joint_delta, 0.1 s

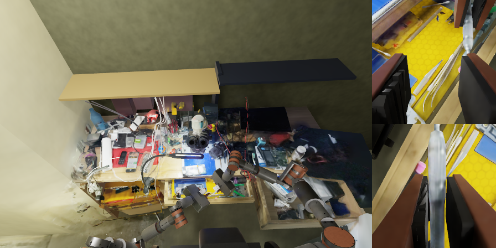R joints -34 73 34 -87 63 96 -53, 388 -105 51, -6 19 -98, 85 52 5, 9. L joints -91 -101 151 -116 19 75 -15, 367 -24 71, 47 -62 -63, -81 -59 -2, 27. Camera -44 72 1226, 64 1 -77, -3 -100 -3

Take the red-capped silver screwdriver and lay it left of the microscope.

R500500500500500500500491 L506503505504470469521499
